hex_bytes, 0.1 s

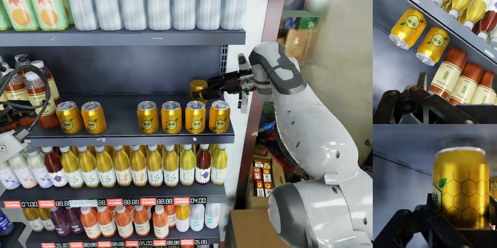R 38 404 798, -91 35 23, -24 2 -97, 65. L -405 331 475, -1 57 82, -82 46 -33, 89. Camera 474, 0 57 82, 100 0 0

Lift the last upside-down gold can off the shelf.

7FE7FF7F9811801803B7E800800800800800800000
